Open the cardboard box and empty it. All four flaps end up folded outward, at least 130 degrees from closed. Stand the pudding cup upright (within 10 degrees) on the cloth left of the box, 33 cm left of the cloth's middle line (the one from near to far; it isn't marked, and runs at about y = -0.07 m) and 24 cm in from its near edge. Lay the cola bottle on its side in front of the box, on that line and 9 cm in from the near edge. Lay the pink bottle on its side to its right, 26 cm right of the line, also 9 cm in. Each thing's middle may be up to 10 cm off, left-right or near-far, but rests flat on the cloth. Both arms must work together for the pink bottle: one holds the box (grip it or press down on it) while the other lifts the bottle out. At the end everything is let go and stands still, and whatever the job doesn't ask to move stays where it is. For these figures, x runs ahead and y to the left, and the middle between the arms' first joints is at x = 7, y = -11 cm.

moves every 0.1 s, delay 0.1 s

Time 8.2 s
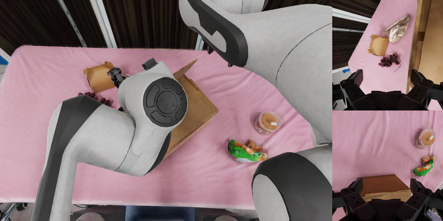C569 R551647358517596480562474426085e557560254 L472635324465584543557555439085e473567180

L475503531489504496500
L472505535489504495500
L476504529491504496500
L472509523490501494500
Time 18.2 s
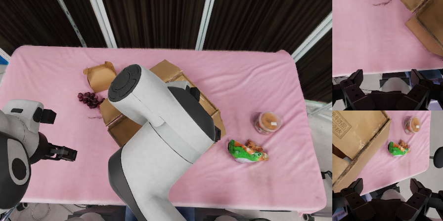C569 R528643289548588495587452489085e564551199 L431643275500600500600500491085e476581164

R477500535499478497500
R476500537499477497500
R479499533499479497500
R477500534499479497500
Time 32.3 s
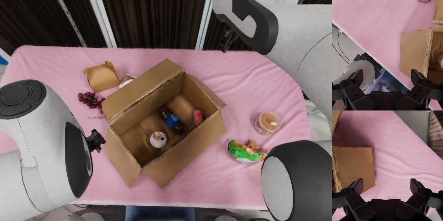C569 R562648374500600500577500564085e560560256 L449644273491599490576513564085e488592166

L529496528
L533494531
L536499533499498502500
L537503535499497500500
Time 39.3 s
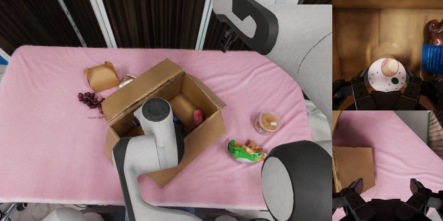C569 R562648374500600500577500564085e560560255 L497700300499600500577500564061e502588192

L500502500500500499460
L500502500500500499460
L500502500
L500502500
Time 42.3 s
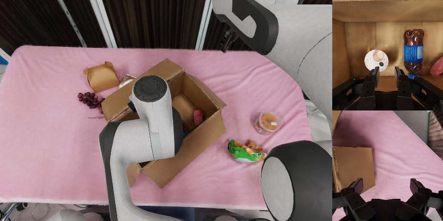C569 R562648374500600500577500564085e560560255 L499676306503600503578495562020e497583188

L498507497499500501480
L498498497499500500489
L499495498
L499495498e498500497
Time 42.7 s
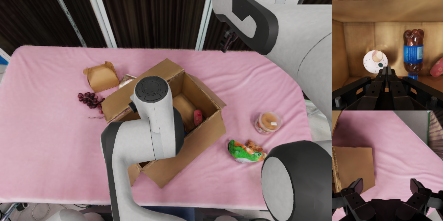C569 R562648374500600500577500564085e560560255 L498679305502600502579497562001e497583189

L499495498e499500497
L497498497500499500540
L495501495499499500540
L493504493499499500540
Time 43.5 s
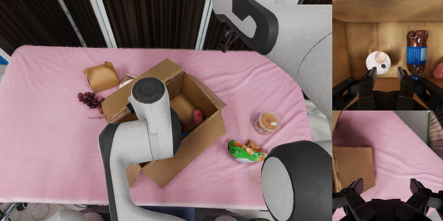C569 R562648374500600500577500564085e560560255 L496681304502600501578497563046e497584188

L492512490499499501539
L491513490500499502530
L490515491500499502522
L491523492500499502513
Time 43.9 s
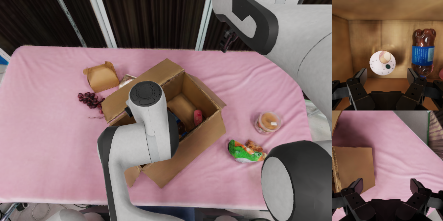C569 R562648374500600500577500564085e560560255 L494684302502600500577499563080e498584189

L493528494500499502505
L494528496
L495525498
L496520500
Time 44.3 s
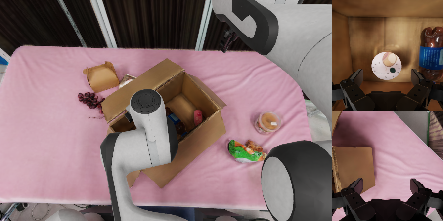C569 R562648374500600500577500564085e560560255 L493692300501600499577500564085e499585190

L496517500
L497514500
L498512500
L498509500
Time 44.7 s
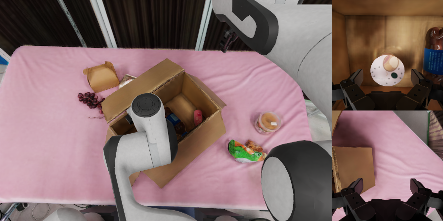C569 R562648374500600500577500564085e560560255 L493696300501600499577500564085e500586191

L498509500
L498509501
L498508501
L498507501
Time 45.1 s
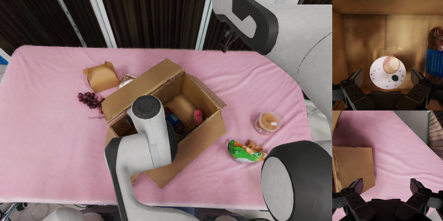C569 R562648374500600500577500564085e560560255 L493699300501600499577500564085e501587192

L499506501
L500504501
L500503501
L500502501501500500460
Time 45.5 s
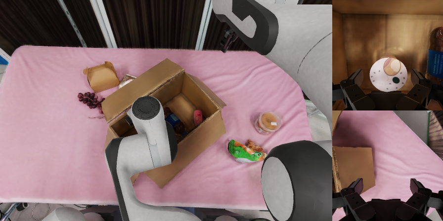C569 R562648374500600500577500564085e560560255 L493700300501600499577500564085e502587193

L500502501501500500460
L499502501501500500460
L499501500501500501460
L499501500500500501460
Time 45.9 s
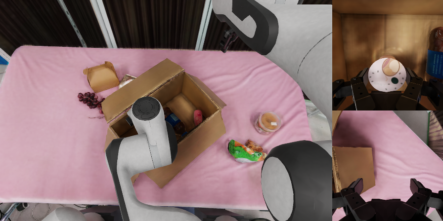C569 R562648374500600500577500564085e560560255 L493700300501600500577499564061e502587193

L499501500500500501460
L499501500500500501460
L499501500500500501460
hold
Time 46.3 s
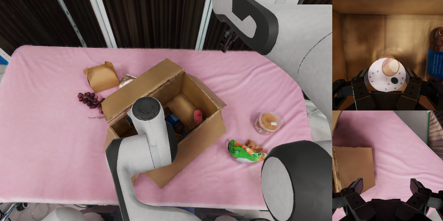C569 R562648374500600500577500564085e560560255 L493700300501600500577500564061e501587192

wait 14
L499495500
L499490500
L499483499
L499477499
L499467499
L501459498
L501465495
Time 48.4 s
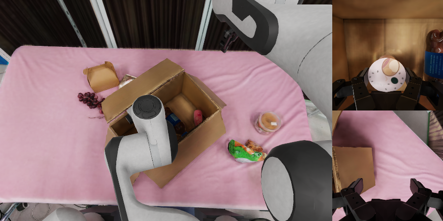C569 R562648374500600500577500564085e560560255 L492695302499600501578500563061e501587191

L502475494498498498490
L501485492498498499490
L500489492498498499490
L499490492498497499490
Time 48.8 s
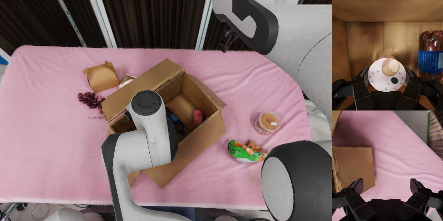C569 R562648374500600500577500564085e560560255 L493691302500600502578499562061e499585190

L499490492498497499490
L499491493
L500493496
L500497498
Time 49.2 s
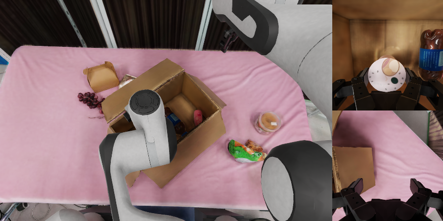C569 R562648374500600500577500564085e560560255 L493689301500600501577499564061e498585188

hold
hold
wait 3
L500486502
L501471504
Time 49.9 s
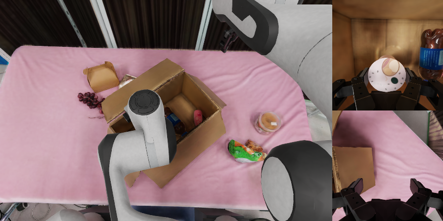C569 R562648374500600500577500564085e560560255 L492688300500600500576500564061e498585187

L502472504
L504465505
L505461505
L505458505
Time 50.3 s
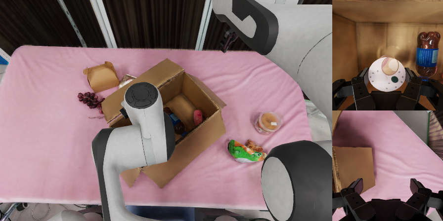C569 R562648374500600500577500564085e560560255 L491679301500600500576500565061e496584185

L505454505
L505453504
L504451503
L504464502
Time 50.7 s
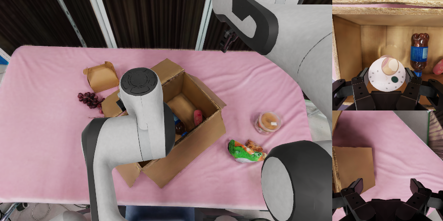C569 R562648374500600500577500564085e560560255 L492665302500600500576500565061e494582183

L497466502
L490465502
L484461502
L473468502
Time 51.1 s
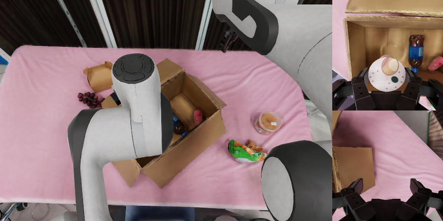C569 R562648374500600500577500564085e560560255 L489654302500600500576500565061e492582182

L465479502
L458489502499503499490
L467497501499504499490
L464501502499504499490
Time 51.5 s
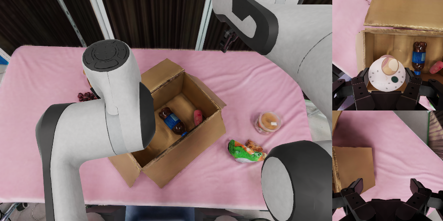C569 R562648374500600500577500564085e560560255 L478648302499600501575500567061e491580182

L461502502499504499490
L455502503500504499490
L463502504500503499490
L461502505500503499490e495488512
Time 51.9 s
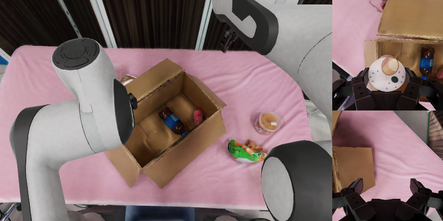C569 R562648374500600500577500564085e560560255 L467648301500600499575501567061e491579184

L459502506501504499490e494486513
L454502507501504499490
L463503508501504498490
R493501492 L461504508501504498490
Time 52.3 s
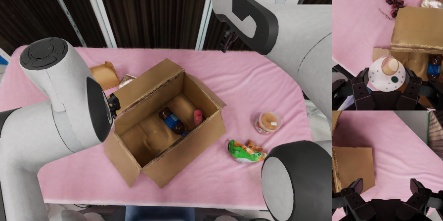C569 R562648374500600500577500564085e560560255 L455647300499600499574502567061e491578186

R486503484 L459505509501504498490
R480504477501499501500 L453504509501504498490
R483503477 L462504509501504498490
R480503471 L461504509501504498490
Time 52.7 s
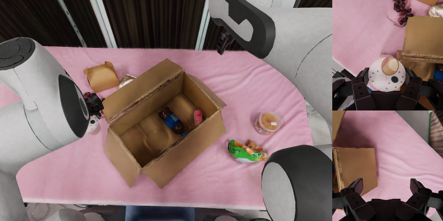C569 R558649371499600500576500565085e560559253 L443647300499600499574501567061e491576190

R477503466 L458505509501505499490
R473505461502500501500 L453504509501505499490
R478504467 L462505509501504499490
R478504464 L460506509501504498490
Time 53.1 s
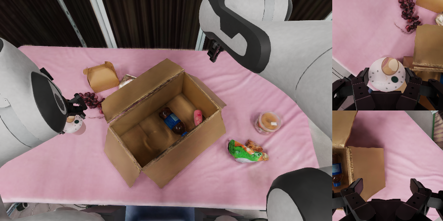C569 R550650363498600501576500565085e559556247 L432647300499600499574501567061e490572195

R478504463502500501500 L458508509501504498490
R475504460 L452508509501504498490
R480503467 L461508509501504498490
R479503466502499501500 L462515509501504498490
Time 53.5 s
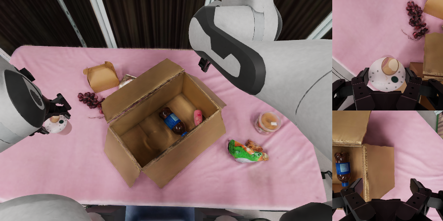C569 R544652355498600502576500565085e558553240 L422648300499600499574501567061e488569200

R478503465 L462522510501504499490
R474505461502499502500 L458527509501504499490
R480503468 L467524508501504499490e471477525
R478503467 L473532508501504499490e470478524
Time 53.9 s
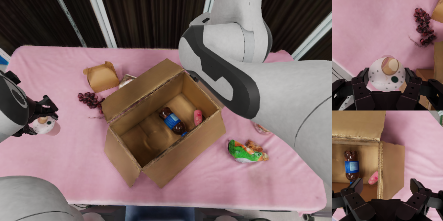C569 R537653347497600503575500566085e558551233 L411652300499600499574501567061e483564207

R477503466502501502500 L479539509501505499490
R473504463502501503500 L480547508501505499490
R478502469502501503500 L484540507501504499490
R477502468502500503500 L489543507501504499490
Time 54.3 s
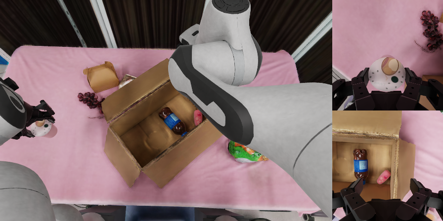C569 R530655338497600504574499567085e558550227 L405661300500600499574501567061e477560212

R476502467502500503500 L493546509501504499490
R472503464502500503500 L495551509501504499490
R477502470501501503500 L497543508501504499490
R477509470501501503500 L499542508502503498490
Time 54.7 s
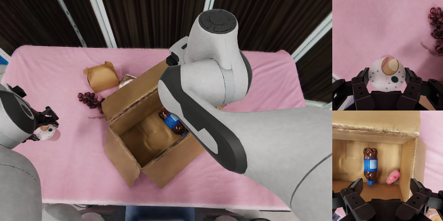C569 R523657330497600506574499568085e558549221 L403672300499600498575502566061e470556217

R478517471502501504500 L499542509502502499490
R478523470502501504500 L499542509502502499490
R483532475501501503500 L500545509502502498490
R489536482 L501544509
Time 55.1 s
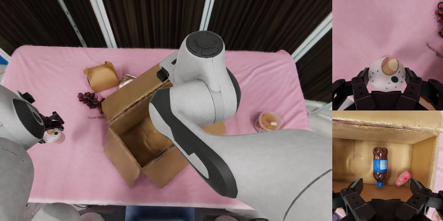C569 R516663321495600507573499568085e558549218 L402684300499600498576502565061e461553224

R493536490 L501541509
R495532496 L503535510502500498490
R495529499 L504527510503500498490
R495525501 L504520511503500498490
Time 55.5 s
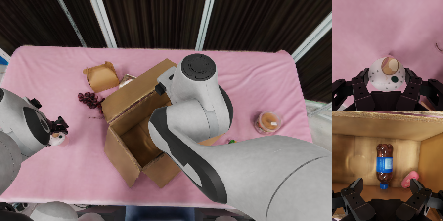C569 R516673318495600508573498568085e557549220 L402694299499600497577503564061e451552230

R494521501 L504515511503500498490
R494518501 L503512510503500499490
R495515501 L504510510504500499490
R495513501 L504508510504500499490
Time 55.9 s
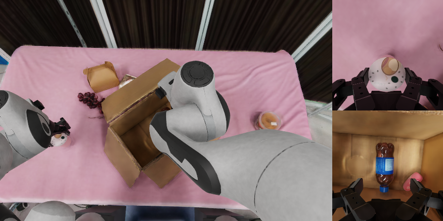C569 R516678318495600508573498568085e556550224 L402697299499600497576502564061e445551233

R495510501 L504507509503500499490
R495507501 L503509508503500499490
R495504501 L503510508503500499490
R495503501 L503511509503500499490
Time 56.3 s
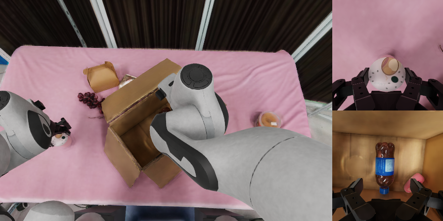C569 R516680318495600508573499568085e555550225 L402698300499600497576503564061e443551234

R495502501 L504510509504500498490
R496502501 L505508510504500498490
R497502501 L506506510504500498490
R498501502 L506505509504501498490
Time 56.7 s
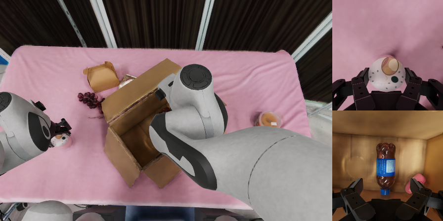C569 R515680318494599508574499567085e555550226 L401699299499600497576503565061e440551234

R499500502 L505504510504501499490
R499499502 L505504509504501499490
R499499502 L504503507503500499490
R499499502 L503503504
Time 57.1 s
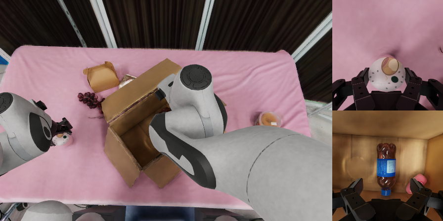C569 R515681318493599508574500567085e555550226 L402700301500600499577501564061e438551235

L501502502
hold
hold
hold
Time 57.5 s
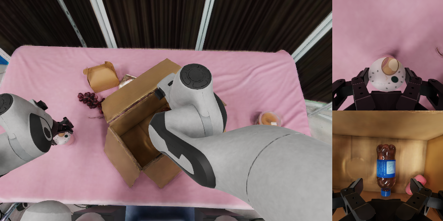C569 R514681319493599508574500567085e555550227 L403701302501600500576499564061e436551235

hold
hold
L499499500500500500524
L499499500500500500524
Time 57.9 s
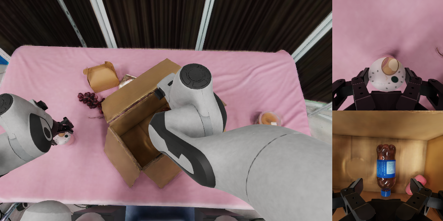C569 R514681319493599508574500567085e555550227 L403701302501600500576499564061e435551235

L499499500500500500524
L499499500500500500518
L499499500500500500509
hold
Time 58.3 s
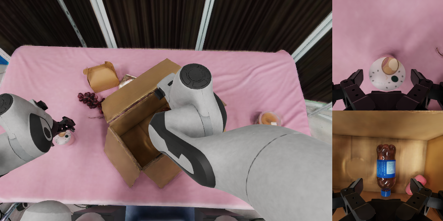C569 R514681319493599508574500567085e555550227 L403701302501600500576499564085e436551235

hold
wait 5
R499514501498500499500 L500484499
R497528502497500498500 L501469500
R496530503497501497500 L500467499
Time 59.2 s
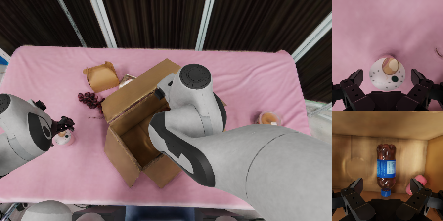C569 R514682319493600507574500567085e554550228 L403699302503600501575497566085e438551234

R495536506498501497500 L499459503499503503500
R495538508 L500455505498503503500
R494538509 L500454506498502502500
R495534508501502498500 L500460505
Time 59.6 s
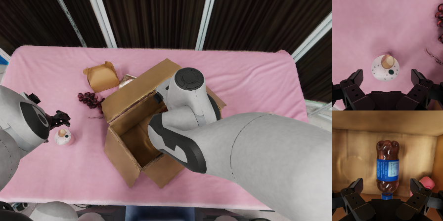C569 R514691318496600503574501567085e552553236 L403688304501600501576499565085e453552229

R495529507 L501467504
R496524508 L502474503
R496520508 L502480502
R498517507503502500500 L503484502
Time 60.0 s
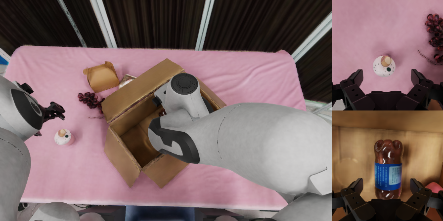C569 R513700318497600501574501567085e550555244 L402678307499600501576500565085e463554225

R498514506503502500500 L503487501499501498500
R499512506 L503489500499501498500
R499509506 L503493499498501498500
R499509506 L503496497498501498500
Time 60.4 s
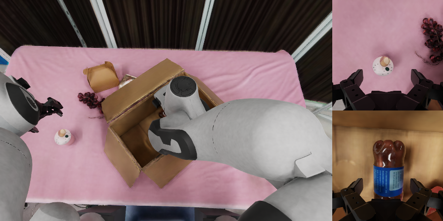C569 R512704319497600501574502567085e549557248 L402673309498600502576500565085e465554224

R500510506 L503499496498501498500
R500510506 L502500495498501498500
R500509505 L502500495498501498500
R499507505 L502500495498501498500
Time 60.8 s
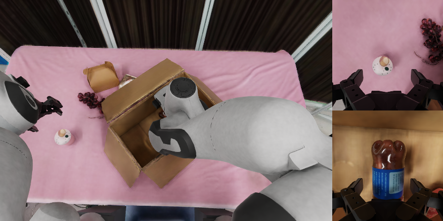C569 R513706319497600501574502567085e548558249 L402673309499600501576500565085e465555224

R499505505 L502500497
R499503505 L501500498
R499503505503501500460
R500502505503501500460
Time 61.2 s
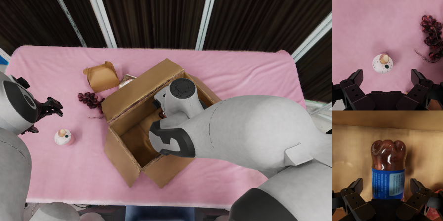C569 R512706319497600502574501567083e548559250 L403673308500600500576500564085e465555223

R500502504502501500460
R500502502501501500460
R500501501500500500460
R500501500500500500460
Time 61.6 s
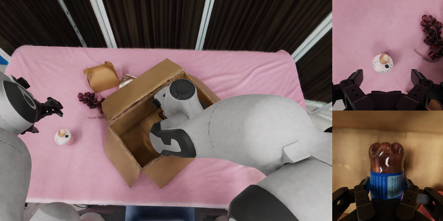C569 R512707320497600504575500566055e548559251 L403673308500600500577500564085e465555223

R500501500500500500460
R500501500500500500460
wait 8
R499486501
R499473502
R498454502
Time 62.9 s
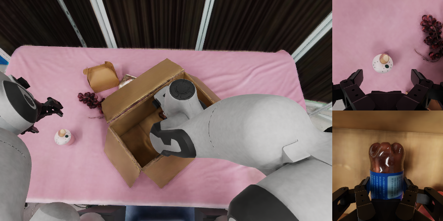C569 R512707321497600504575500566054e548559250 L403673308500600500577500564085e465555223

R498437501
R499420499
R500409496
R501427493
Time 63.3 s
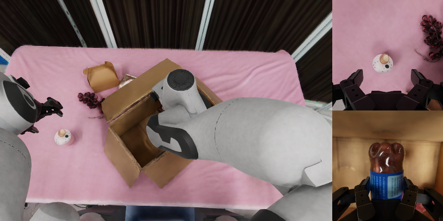C569 R511693324498600504576499565054e550555242 L403673308500600500577500564085e465555223

R503426491
R504426489
R502420484498496501490
R499414480499494501490
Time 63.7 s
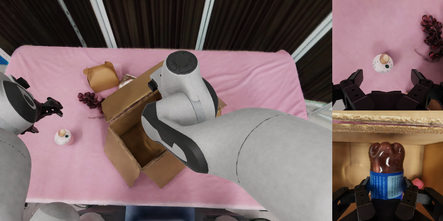C569 R511675324498600505576498565054e554551229 L403673308500600500577500564085e465555223

R498432480499494501490
R494452467499491502490
R489471455499487502490
R486482444498484501490
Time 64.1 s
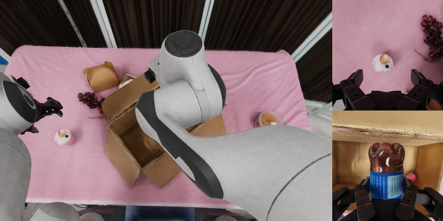C569 R510660321498600506573498568054e557549219 L403673308500600500577500564085e465555223

R491487451499487501490
R492487449499486501490
R493487447500485501490
R491487442500483501490
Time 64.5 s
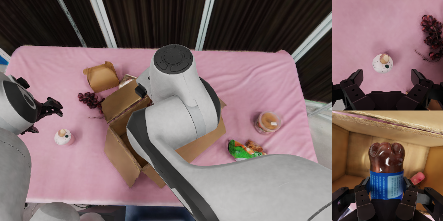C569 R505660311498600504565498576054e558549212 L403673308500600500577500564085e465555223

R494487451500486501490
R494487449500486501490
R495487448500485502490
R493488443500483502490
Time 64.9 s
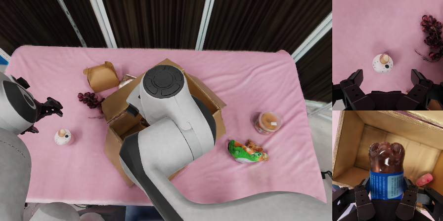C569 R501659299498600504554497584054e561550204 L403673308500600500577500564085e465555223

R496488452500487502490
R496488451500486501490
R495488449500485501490
R493489444500483501490
